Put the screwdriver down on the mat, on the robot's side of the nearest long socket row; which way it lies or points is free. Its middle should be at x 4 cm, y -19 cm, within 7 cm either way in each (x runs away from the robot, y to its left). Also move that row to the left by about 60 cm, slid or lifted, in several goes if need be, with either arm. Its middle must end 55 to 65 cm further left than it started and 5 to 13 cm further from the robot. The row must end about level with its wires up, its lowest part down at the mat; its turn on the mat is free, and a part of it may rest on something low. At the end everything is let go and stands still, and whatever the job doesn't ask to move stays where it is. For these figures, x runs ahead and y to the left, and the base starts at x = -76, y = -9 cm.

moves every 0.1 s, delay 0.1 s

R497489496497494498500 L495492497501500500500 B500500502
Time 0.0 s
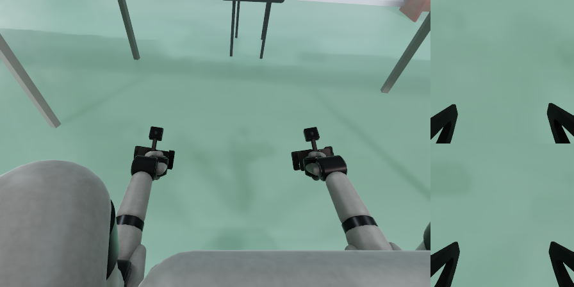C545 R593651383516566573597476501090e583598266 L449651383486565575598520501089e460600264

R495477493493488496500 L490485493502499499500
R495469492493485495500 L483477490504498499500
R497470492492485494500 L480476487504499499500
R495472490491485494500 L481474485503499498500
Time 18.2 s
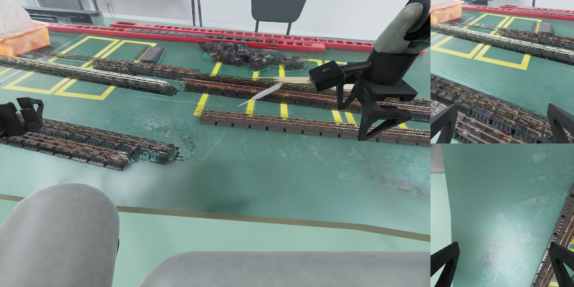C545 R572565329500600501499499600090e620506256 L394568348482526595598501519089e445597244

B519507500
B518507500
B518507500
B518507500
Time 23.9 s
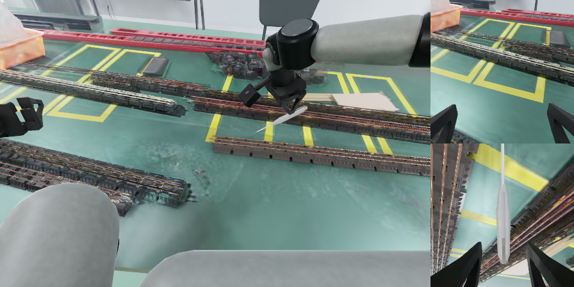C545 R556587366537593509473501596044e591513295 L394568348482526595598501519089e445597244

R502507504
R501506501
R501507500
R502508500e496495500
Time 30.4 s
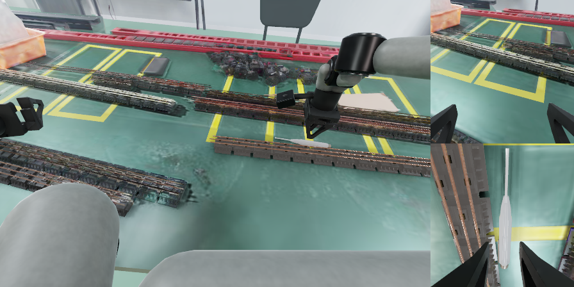C545 R570598356500600501521499598030e606515284 L394568348482526595598501519089e445597244

R501513502
R499512501
R500510503
R501510502
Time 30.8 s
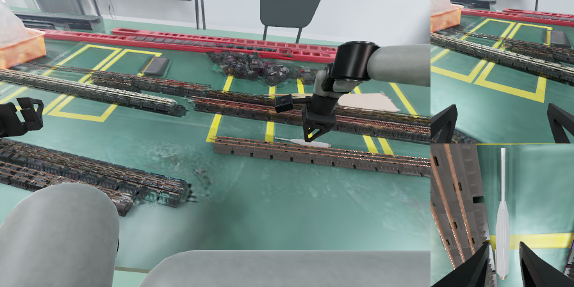C545 R570602356500600501522500598030e606517285 L394568348482526595598501519089e445597244

R501509502
R501505502
R500505502
R500505502
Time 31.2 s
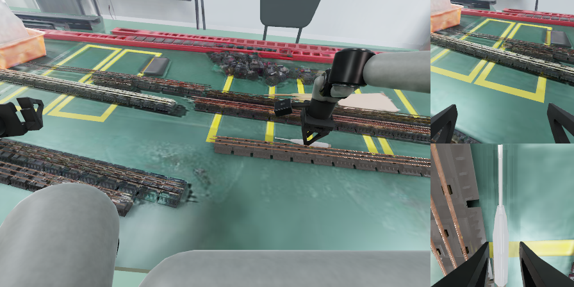C545 R570605357500600500522500598030e605519286 L394568348482526595598501519089e445597244

R500507502
R500506501
R500503501
hold
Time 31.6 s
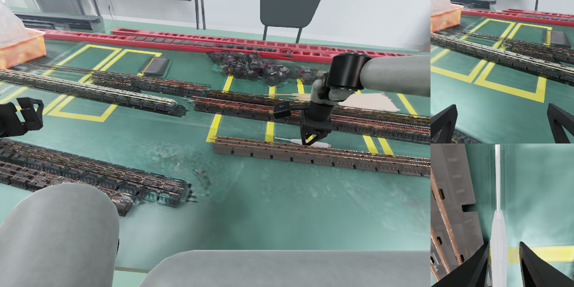C545 R570607357500600500522500598030e605520287 L394568348482526595598501519089e445597244

hold
hold
hold
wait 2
R500499500500500499470
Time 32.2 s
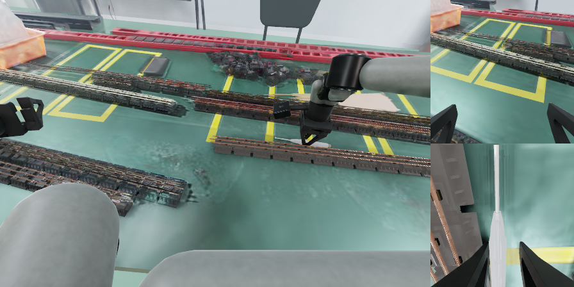C545 R570607357500600501521500598030e605520287 L394568348482526595598501519089e445597244

R500499500500500499470
R500499499500500500484
R501499499500500500487
R501499499499500500486
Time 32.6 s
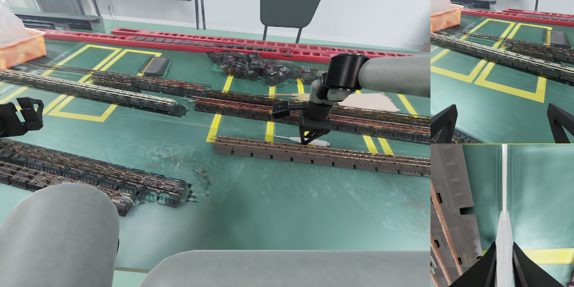C545 R569607357500600501521499598014e605520287 L394568348482526595598501519089e445597244

R500499500500500500486
R501499500500500500486
R501488499
R499477499
R507465490
R511457481
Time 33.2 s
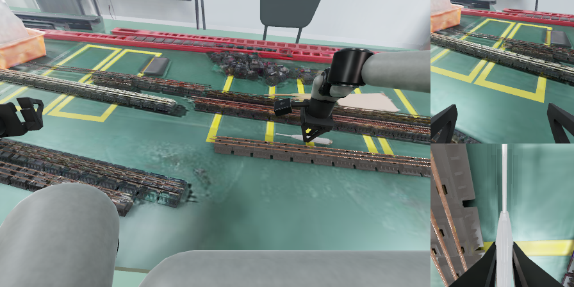C545 R570601356500600501520499598014e607516283 L394568348482526595598501519089e445597244

R523466467
R532479457500500499490
R535490451499499500490
R535492453500499500490
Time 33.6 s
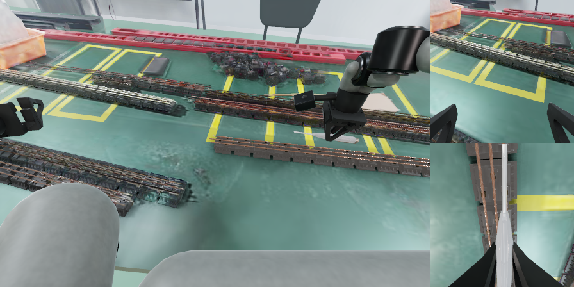C545 R580592340500600499519501598014e613507267 L394568348482526595598501519089e445597244

R534491455501499500490
R533491455502498500490
R532501457
R530510459501499499490
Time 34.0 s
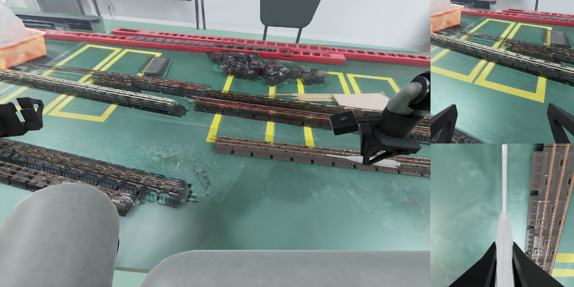C545 R594591321500600500517500599014e617502248 L394568348482526595598501519089e445597244

R520521473
R510526486
R503524496
R501521497
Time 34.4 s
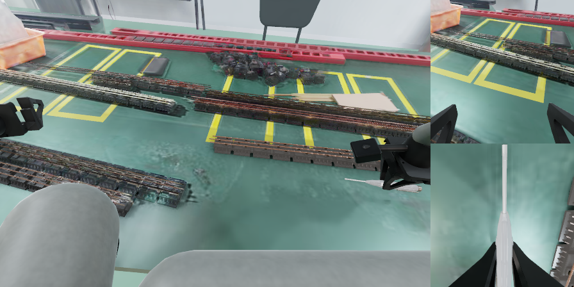C545 R599601314501600501516499599014e618503241 L394568348482526595598501519089e445597244

R500515500
R499512500
R499509500
R500507499
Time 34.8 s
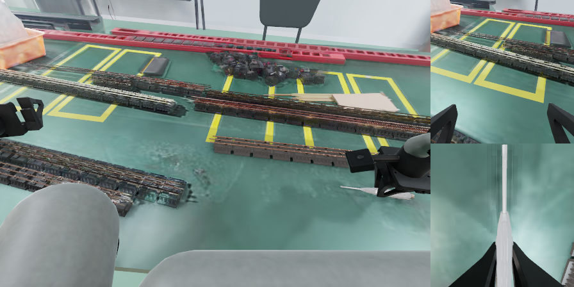C545 R599605314501600501516499599014e618504243 L394568348482526595598501519089e445597244

R500504500
R500504500
R500502500
hold
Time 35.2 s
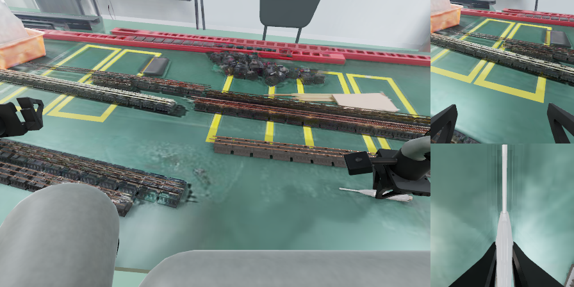C545 R600606314501600501516499599014e618504244 L394568348482526595598501519089e445597244

hold
hold
R499500500500500501540
R500499500500500501540
R501498500500500500540
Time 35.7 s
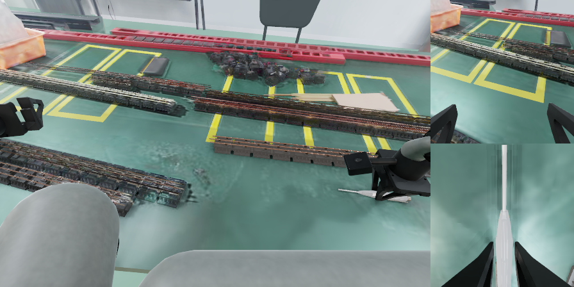C545 R599607314501600501515499599049e618504244 L394568348482526595598501519089e445597244

R500498500500500500530
R500488500500500500516
R500478500500500500506
R505464502
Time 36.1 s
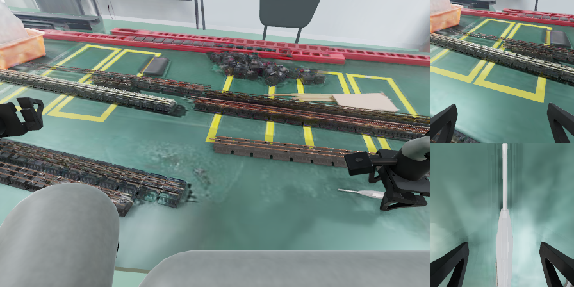C545 R600604313501600500516500599071e618503242 L394568348482526595598501519089e445597244

R508456505
R525464516
R539479522
R551494523
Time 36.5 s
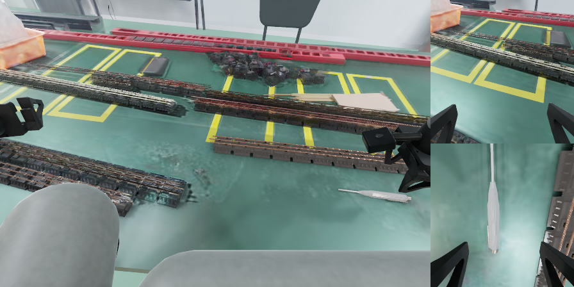C545 R609590319500600502515498599071e617501239 L394568348482526595598501519089e445597244

R547503522
R540506521
R538505520
R533504517
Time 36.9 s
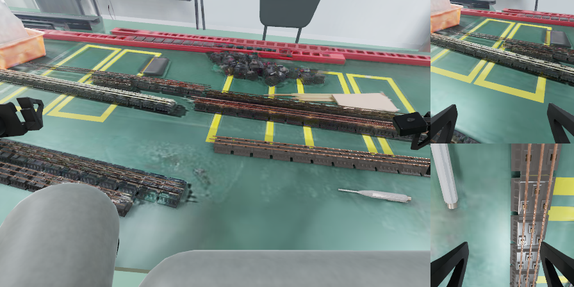C545 R627591329501600502516498599071e618503246 L394568348482526595598501519089e445597244

R529504515498498500500
R521504511
R517503509
R508501504
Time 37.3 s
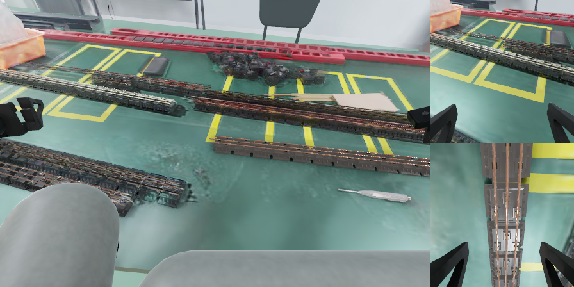C545 R638593335501600502515498599071e619506252 L394568348482526595598501519089e445597244

R502500501
hold
R498499500
R499498499
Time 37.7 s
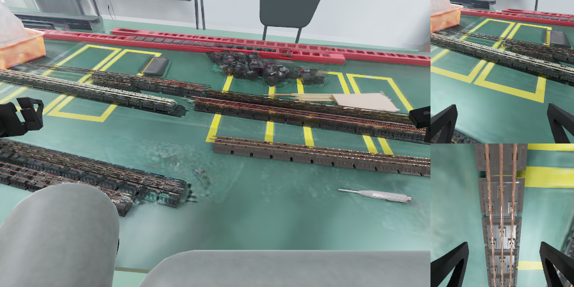C545 R638593335501600501514498599071e619506253 L394568348482526595598501519089e445597244

R499498499
hold
hold
R499509499
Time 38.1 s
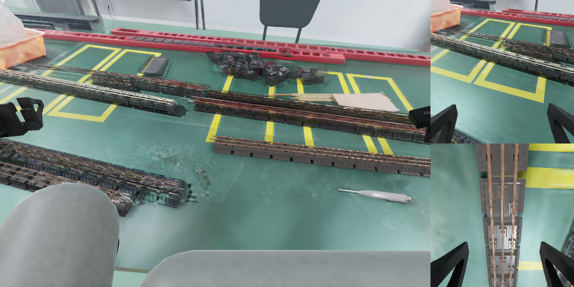C545 R638593335501600501514499599071e619507254 L394568348482526595598501519089e445597244

R499516499
R499519500
R501515500
R502512499
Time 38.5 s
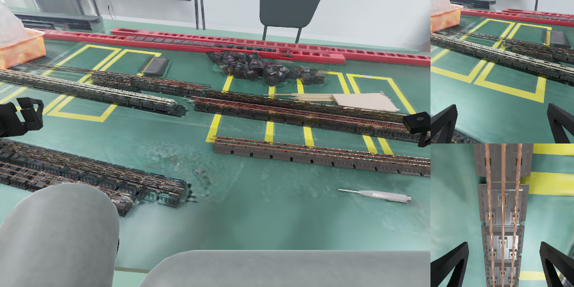C545 R638599335500600500514500599071e619508255 L394568348482526595598501519089e445597244

R502510500
R501509501
R501508501
R501508500
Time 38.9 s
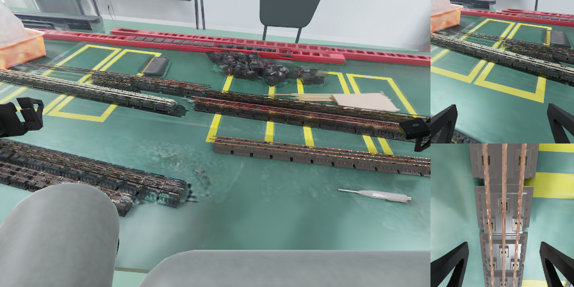C545 R638602335500600500514500599071e620509257 L394568348482526595598501519089e445597244

R501508500
R501506500
R501503501
hold
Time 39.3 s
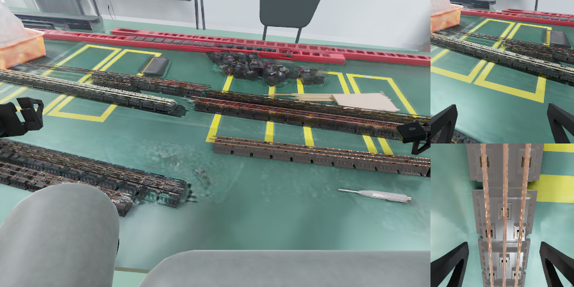C545 R638604335500600500514500599071e620510257 L394568348482526595598501519089e445597244

hold
hold
hold
hold
hold
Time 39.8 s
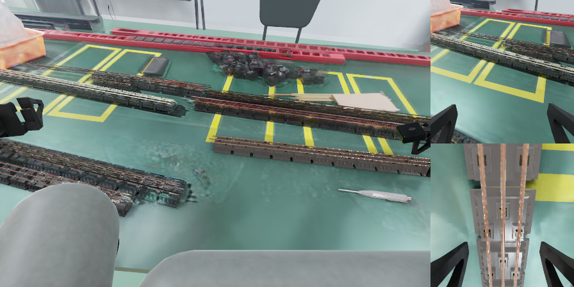C545 R638605335500600501514499599071e620510258 L394568348482526595598501519089e445597244

hold
hold
R500499499500500501460
R500499500500500501460
R500499500500501500460
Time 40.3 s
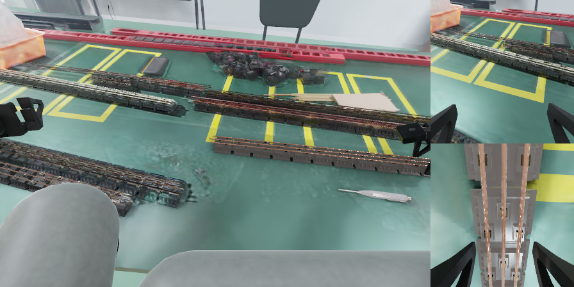C545 R638605335500600500514500599039e620510258 L394568348482526595598501519089e445597244

R500499500501500500461
R499498501501500500461
R500498501501500500461
R497490502
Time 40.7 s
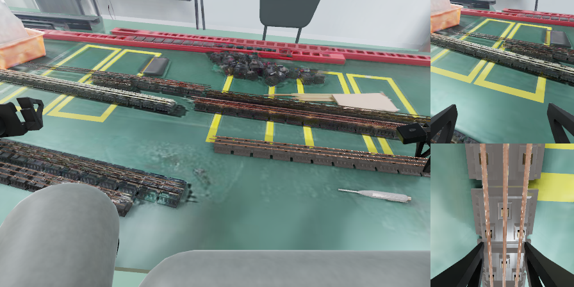C545 R638605335500600500514500599039e619510257 L394568348482526595598501519089e445597244

R494482502
R478479504500500500490
R467475508
R453478513
R447485513
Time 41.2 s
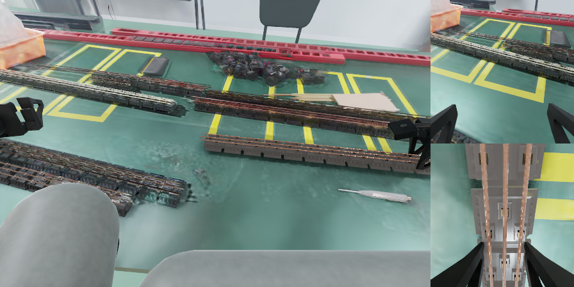C545 R628600335501600500515500599039e619508257 L394568348482526595598501519089e445597244

R442491512500500501490
R440492514
R442491515502500501490
R443492514
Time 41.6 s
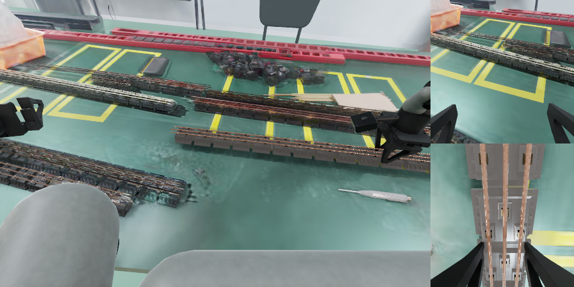C545 R605599339500600498516501599039e616508261 L394568348482526595598501519089e445597244

R442493514
R441492514
R440491514e491509528
R440490515e489511530
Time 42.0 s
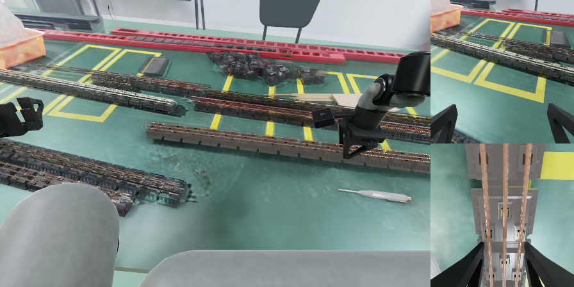C545 R583599343500600499517501599039e613510271 L394568348482526595598501519089e445597244

R441495512
R442498509
R440495511
R439493513
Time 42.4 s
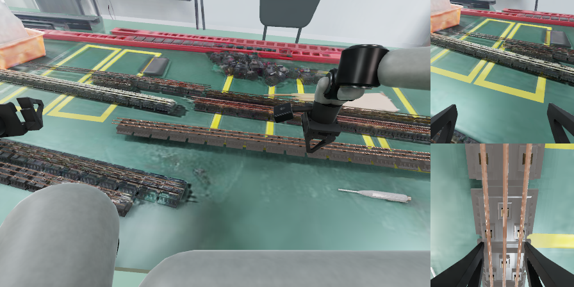C545 R560599346500600499515501599039e605515284 L394568348482526595598501519089e445597244

R441494513
R442495511
R441494511
R440494511
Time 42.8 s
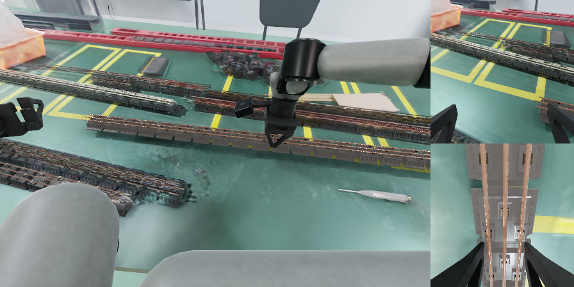C545 R536599351501600499515500599039e590521297 L394568348482526595598501519089e445597244

R440494511
R440494510
R440493510
R440493508
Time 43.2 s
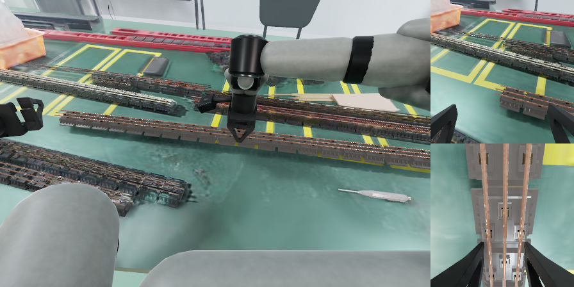C545 R514599356501600500515499599039e572524305 L394568348482526595598501519089e445597244

R442495507
R445496506
R455498504
R462501502
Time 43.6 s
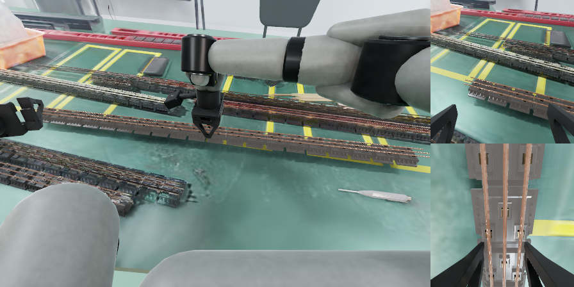C545 R497599358501600501516499599039e556526307 L394568348482526595598501519089e445597244

R472504501
R480506500e477499497
R488505499e486498498
R493503501
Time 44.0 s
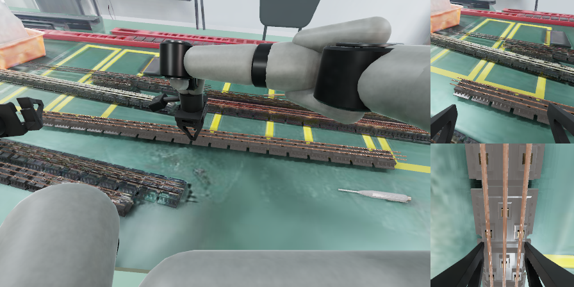C545 R490603358500600499515501599039e547528306 L394568348482526595598501519089e445597244

R496501503
R497501502
R497500502
R497499501
